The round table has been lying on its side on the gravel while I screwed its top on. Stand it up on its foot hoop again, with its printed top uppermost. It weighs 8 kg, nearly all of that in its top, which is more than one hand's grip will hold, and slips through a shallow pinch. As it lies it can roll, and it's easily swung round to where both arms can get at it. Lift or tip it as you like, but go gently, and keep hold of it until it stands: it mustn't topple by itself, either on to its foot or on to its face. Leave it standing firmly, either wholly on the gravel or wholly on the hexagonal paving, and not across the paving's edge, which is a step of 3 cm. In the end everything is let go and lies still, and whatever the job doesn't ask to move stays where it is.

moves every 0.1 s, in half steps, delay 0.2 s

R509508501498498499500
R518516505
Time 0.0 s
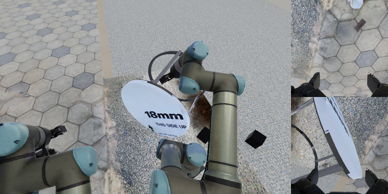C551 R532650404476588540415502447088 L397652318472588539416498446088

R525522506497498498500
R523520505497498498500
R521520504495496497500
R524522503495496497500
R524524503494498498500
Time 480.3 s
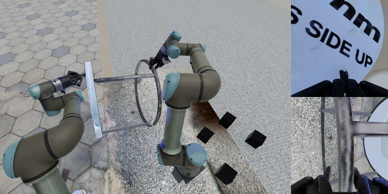C551 R513690477453588502415456472043 L397673441556529578432462563001

R512506503 L511494502
R514506504 L511494502
R514506504 L511494502499500502500
R512506503 L512494500
R512504503 L510494499
R511504505 L510494499
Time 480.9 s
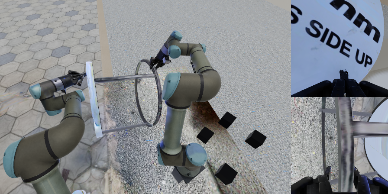C551 R514690478453588502415456472043 L397672442555530578432462563001

R511504505 L509494501
R511504505 L509494501
R512506503500500500500 L509494501
R512506503 L511494502
R512504503 L509494501
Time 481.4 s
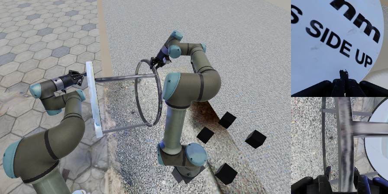C551 R515691478453588502415456472043 L398672442555530578432462563001

R511504502 L507494500
R511504502 L507494500
R508504503 L507496500
R508504503 L507496500
R508504503 L507496500
R508504503 L507496500
R508504503 L507496500
R508504503 L507496500
R510504504 L507496500
R510504504 L507496500
R510504504 L507496500
R510506504 L507496500
R511506502 L507496500
R512506503 L509496501
R512506503 L509494501
R512506503 L509494501501502503500
R514508504 L511494502
R514508504499502502500 L511494502
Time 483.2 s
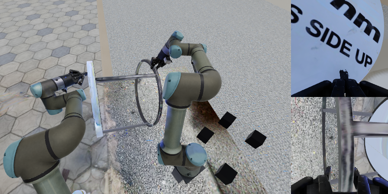C551 R516691478453588502415455471043 L399671442555531578432462563001

R517508503 L512494503
R517508503 L512494503
R517508503 L513494501
R517508503 L513494501
R517508503 L513494501
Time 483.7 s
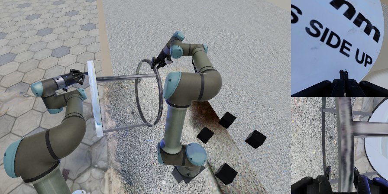C551 R517691479451587503416454472043 L401670443555531578433461563001

R517508503 L512494503
R516508505 L512494503
R516508505 L512494503
R516508505 L513494501499502502500
R517508503497500501500 L513494501
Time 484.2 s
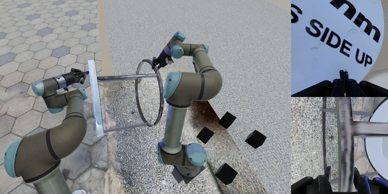C551 R519692479451587503416454472043 L402669443555531578433461563001

R517508503 L513494501
R517508503 L514494504
R518508505 L512494503
R518508505 L512494503
R517508506 L515494502
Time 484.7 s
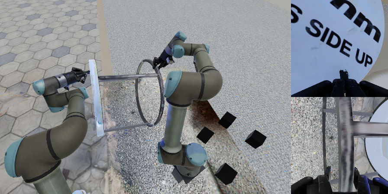C551 R520692480450587502416453472043 L404668444555532577433461563001

R517508506 L512494503499500502500
R518508505 L513494501
R517508503500502500500 L513496501
R517510503 L513496501
R517510503 L512496503
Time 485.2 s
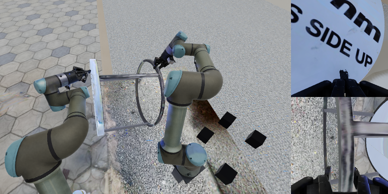C551 R522692480450587502417453472043 L406667444554532577433461563001

R517510503 L512496503
R500500500500500500500 L500500500500500500500
R500500500 L500500500
R500500500 L493500496
R504500500 L488498493
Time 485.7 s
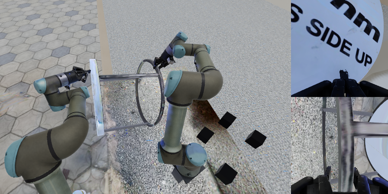C551 R520692480449586502417452472042 L404668445553533578432461562000

R501500498 L484498495
R497498498 L487500499
R492500497 L493504500
R486498496 L496504500
R483496494
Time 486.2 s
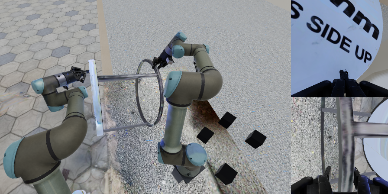C551 R518691479449586502417451472043 L402667444554533578433460563001

R484496495 L494500498
R490498496 L489498495
L490494494
R503500499 L487492494
R494498498 L485498498
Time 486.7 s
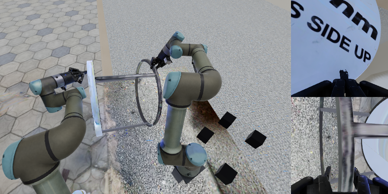C551 R515691478449586502417452472043 L399667443553533578433461563001

L488502500
R504500500 L496504500
R511502502
R513502501 L504500500
R512502503
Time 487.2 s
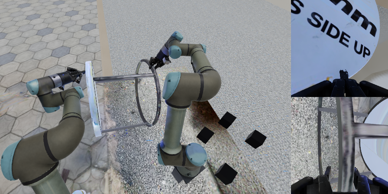C551 R513690478449586502417451472043 L397667443553533578433460563001

R512502503
R512502503
R512502503
R512502503
R512502503
R512502503
R512502503
R512502503
R512502503 L504502500
R512502503 L504502500
R512502503 L504504500
R512504503 L503504502
R512504503 L503504502
R512504503 L503506502
R512504503 L503506499
R512504503 L503508499
R512504503 L503508499
R512504503 L503510499
R512504503 L502510501
R512504503 L502510501
R512504503 L502512501
R512504503 L502512501
R512504503 L502512501
R512504503 L502514501
R512504503 L502514501
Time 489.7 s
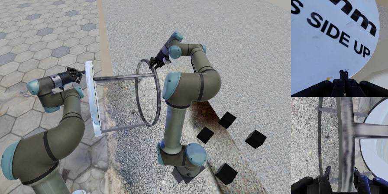C551 R513690478449586502417452471043 L397668443554532578433460562000

R512504503 L502514501
R512504503 L503514499
R512504503 L503514499
R512504503 L503516499
R500500500500500500500 L500500500500500500500
hold
R490498496 L497498501
R492500497
R492500497 L492496497
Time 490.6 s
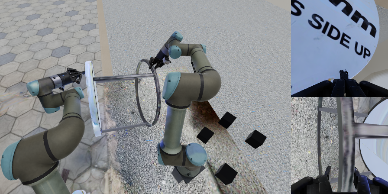C551 R512690478449586502418451471043 L396668443553533578433460562000

R496500500 L489496495
R500500500 L484492495
R500500500 L486498496
R497498498 L491500499
R494496498 L496504500
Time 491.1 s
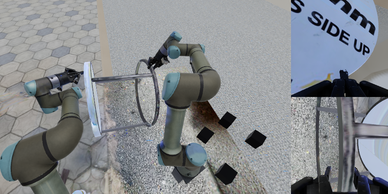C551 R509690477448585501418451471043 L393667442554532578433460563001

R488496497 L496504500
R483496497
R488498497 L502502501
R485498498 L498502499
hold
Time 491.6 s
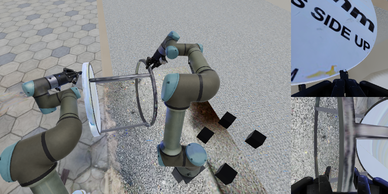C551 R505689476449586502418451471042 L391667441553532579433460562001

hold
L497504501
L497504501
hold
hold
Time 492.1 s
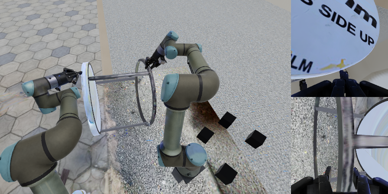C551 R505689476449586502417452471042 L391668441554532578433460563001

hold
hold
hold
hold
hold
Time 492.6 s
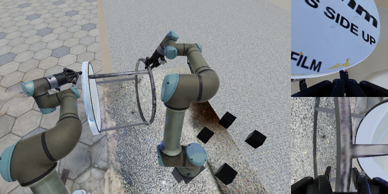C551 R504689476449586502417452471042 L391668441554532578433460562001

hold
hold
hold
hold
hold
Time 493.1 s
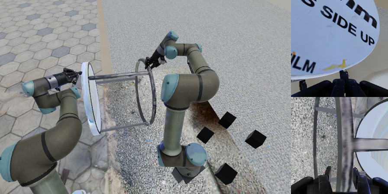C551 R504689476449586502417452471042 L391668441554532578433460562001

hold
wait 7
R499500502 L494498498
R498500503 L488498497
R497500508498500496500 L477498495
R498500511 L473500495
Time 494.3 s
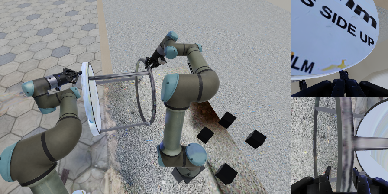C551 R504689476449586502417452471042 L390668441553532578433460562001

R499502513497502493500 L469504500
R497502512496502495500 L472510503499502497500
R497502512496502495500 L474514507
R498500511496500495500 L479518511500504496500
R499502509 L484522514
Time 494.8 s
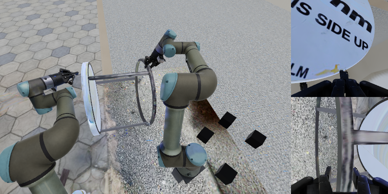C551 R503689479452588500415454473042 L384669441554532578433461563001

R499500509498500496500 L485524516
R499502509498500496500 L488524516501502498500
R497500508 L490524520502502497500
R497502508498500496500 L493524519500504496500
R498500506 L494524517
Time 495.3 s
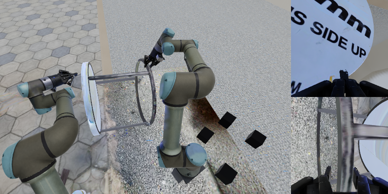C551 R503689481455589499414456474042 L380674445556530577434461564001

R498500506498500496500 L495522516500504496500
R500500504 L498520515
R500502504 L498516515
R501502503498502499500 L500514512
R501500503 L501514513501502498500
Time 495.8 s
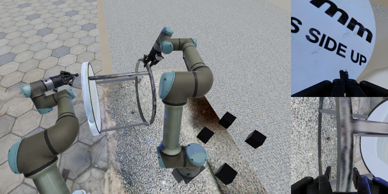C551 R503689482457590498413457475042 L379679448559528576434463565001

R500500504 L502514511
R500500504499500497500 L502512511
L502510508
R501500503 L502508508501502498500
L503508507
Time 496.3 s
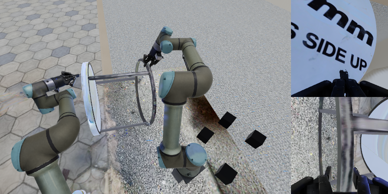C551 R502690483458591497412458476042 L379682451560528575434463565001

R501500503 L505508508
R499500502498500499500 L503508507
L503506507
R499500502 L504504505
L504504505
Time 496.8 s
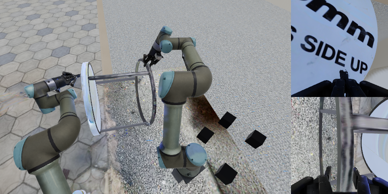C551 R502690484458591497412459476042 L379684452560527575434464566001

R502500501 L504504505
R502500501499500497500 L504504505501500498500
L505504503
R501500503 L505504503
R499500502 L505502503
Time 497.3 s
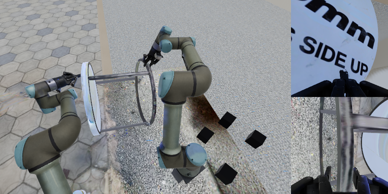C551 R502690484459591497412460476042 L379685453560526575434464566001

L505504503
R499500502 L504504505
R499500502498500499500 L505504503
R499500502 L507502504498502499500
R499500502 L508500503
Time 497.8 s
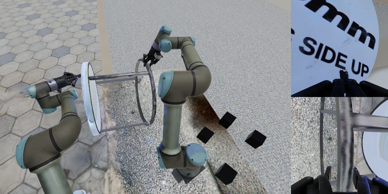C551 R502690485459591496412460476042 L380686454560526575434464566001

L508500503
L504502500
hold
hold
hold
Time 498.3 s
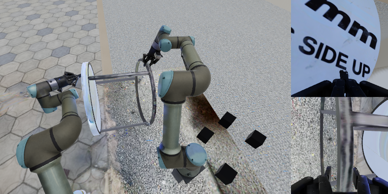C551 R502690485460591496412460476042 L381686454561526575434464566001

hold
L502500501
R502500501 L502500501
L503500502
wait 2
L502500501
hold
L503500499
R500502500
hold
L502498501
R502502501
L502498501
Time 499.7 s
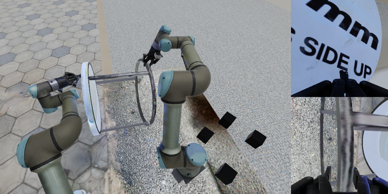C551 R502690485460591496412460476042 L382687454561526575434465567001

L503498499
hold
hold
L502496501
L502496501
hold
hold
L502498501
L503498499
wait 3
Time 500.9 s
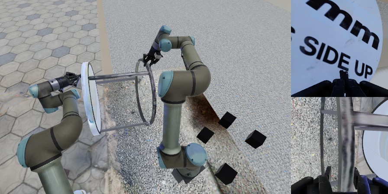C551 R502690485460591496412460476042 L383686454561526575434464566001

hold
L502500501
hold
hold
L502500501
hold
hold
L503500499
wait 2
L503500499
L504502500
L500500500
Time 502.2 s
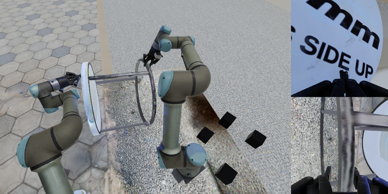C551 R502690485460591496412460476042 L383686454561526575434464566001

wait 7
R502500501
hold
hold
R500502500
R502502501 L502500501
hold
hold
L502500501
L502500501
R503502499 L503502499
hold
R504502500
R504500500
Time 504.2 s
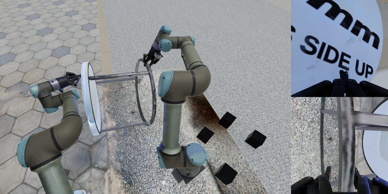C551 R503690485459591496412460476042 L383686454561526575434464566001

R504500500
R504502500
R504500500
R504500500
R504500500
R504500500
R504500500
R504500500
R504500500
R506500499 L503500499
R506500499 L502500497
R505500496 L503500495
R506500494 L504500493
R507500493503500499500 L504500493
R508500491 L503500492
R506500490 L504500490
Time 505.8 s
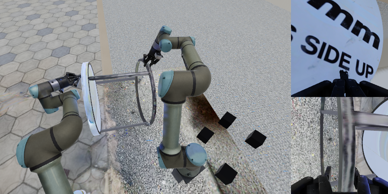C551 R503690484459591496412460476042 L383686453561526575434464566001

R506500490 L504500490
R506500490503502499500 L504500490
R506500490 L504500490
R506500490 L504500490
R506498490 L504500490
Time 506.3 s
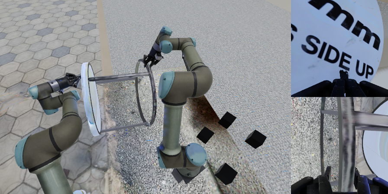C551 R503690482459591498412460475042 L384686451561526575434464566001

R506498490502500501500 L504500490
R507498493 L503500492
R506498494 L503500495
R505498496 L503500495
R506498494 L502500494
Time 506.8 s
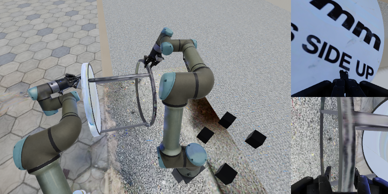C551 R504690480458591499412460475042 L384686449561526575434464566001

R505498496 L502500497
R505498496503500499500 L502500497
R505498496 L502500497
R506498494 L502500494
R506500494 L503500495
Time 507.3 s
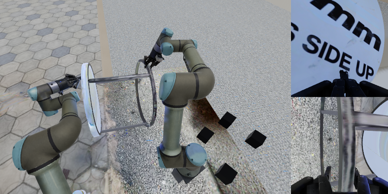C551 R504690479458591500412460474042 L384686448561526575434465566001

R506500494 L503500495
R505498496 L503500495
R505498496503502499500 L503500495
R505498496 L502500494
R506498494 L503500495
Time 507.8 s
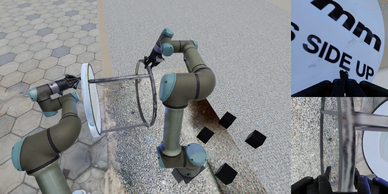C551 R504690478458591500412460474042 L385686447561526575434464566001

R505500496 L502500497
R505500496
R506500499
R506500499
R504500500
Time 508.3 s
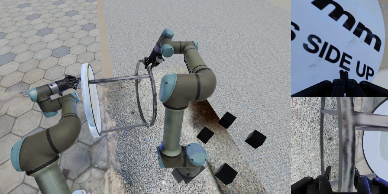C551 R504690477458591501412460474042 L385686447561526575434464566001

R504500500
R504500500
R504500500
R504500500
R504500500
R506500499 L501500498
R506500499 L502500497
R505500496 L503500495
R505498496 L503500495
R506498494 L504500493
R507498493503500499500 L504500493
R507498493 L505500492
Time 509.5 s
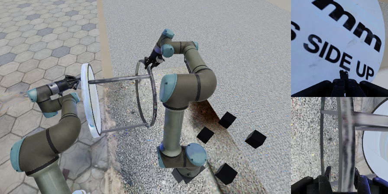C551 R505689476458591501412460474042 L385686446561526575434464566001

R508500491 L505498492
R506500490502502501500 L506498490
R506498490 L506498490
R506498490503502499500 L506500490
R508498491 L505498492
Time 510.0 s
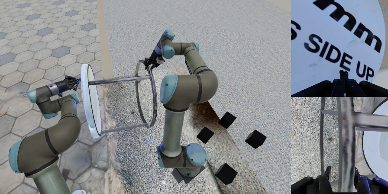C551 R505689474458591503412460474042 L385686444561527575434465566001

R507498493 L504498493
R506500494 L506498494
R506500494503500499500 L506500494
R506500494 L504500493
R507500497 L505498496
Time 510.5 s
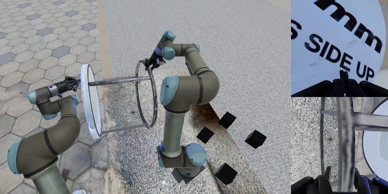C551 R506689472458591504412460473042 L386686442561527575434464566001

R507500497 L505498496
R507500497 L505498496
R506498494 L506498494
R506498494 L505498496
R506498494502500501500 L506498494
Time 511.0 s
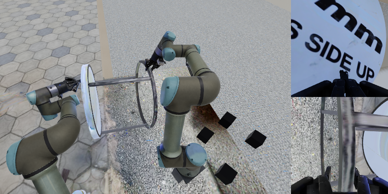C551 R506689471458591505412460473042 L386686441561527575434465566001

R507498497 L505498496
R507500497 L506498494
R506500499 L504498498
R507500497 L505498496
R507500497503502499500 L505498496
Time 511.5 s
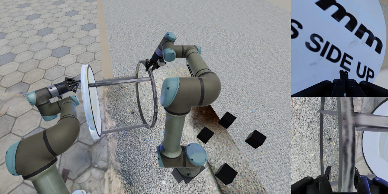C551 R506689470457590505413460473042 L386686440561527575434465566000

R507500497 L505498496
R506500499 L504498498
R506500499 L506498499
R506500499 L506498499
R506500499 L506498499
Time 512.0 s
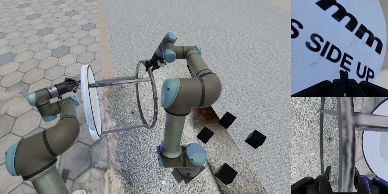C551 R506689470457590506412460473042 L386686439561527575434465566001

R506500502 L504498500
R506500502 L504498500
R506500502 L504498500
R506500502 L504498500
R506500502 L504498500
R506500502 L504498500
R506500502 L504498500
R506500502 L504498500
R506500502 L504498500
R506500502 L504498500
R506500502 L504498500
R508502503 L504498500
R508502503 L506496502
R509502501 L506496502
R509502501 L506496502
R511502502 L506496502
R511502502 L509496501
R511502502 L509494501
R512502503 L509494501
R512502503 L510494504
R512502503 L511494502
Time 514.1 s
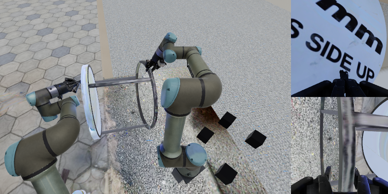C551 R506689470457590506413460472043 L387686439561527575434465566001

R512502503 L511494502
R512502503 L511494502
R512502503 L511494502
R512502503 L512494503501500503500
R514502504 L512492503
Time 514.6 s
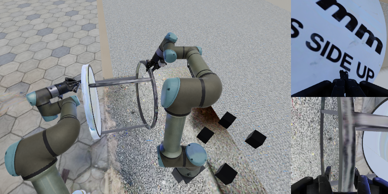C551 R507689470457590506413460472043 L387685439561527575434465566001

R514502504 L512492503
R514502504 L512492503
R512502503500500500500 L512494503
R512502503 L512494503
R512504503 L511494502
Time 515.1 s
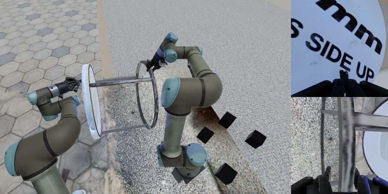C551 R508689470457590506413460472043 L388684440560527575434464566001

R500500500 L500500500
R500500500 L500500500500500500500
R502500501 L502498501
R506498502 L505496503
R497496501 L505496503
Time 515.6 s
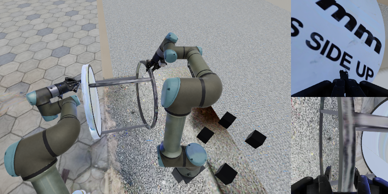C551 R507689469456589506413459472043 L387685439559528576433464565001

R487496499 L503498499
R487496499 L501498498
R491496499 L500498500
L498498499
hold
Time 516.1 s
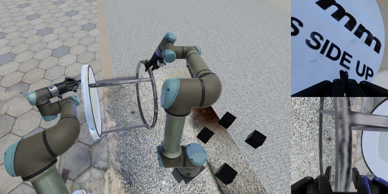C551 R505689469457590506413460473042 L387685439559528576433464565001

hold
hold
hold
hold
hold
